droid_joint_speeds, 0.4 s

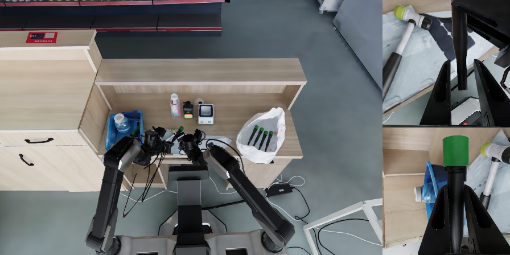R joints 40 158 -96 -51 -15 77, 523 56 125, 85 41 -32, -20 -32 -93, 14. L joints -22 136 -60 -44 -17 -4, 467 95 127, 58 -57 -58, -51 -81 29, 23. Camera -114 -12 1153, 55 0 -83, -3 -100 -2

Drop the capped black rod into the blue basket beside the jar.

[0.00, 0.00, 0.00, 0.00, 0.00, 0.00, 0.68, 0.00, -0.01, 0.00, 0.01, 0.01, 0.00, 1.00]
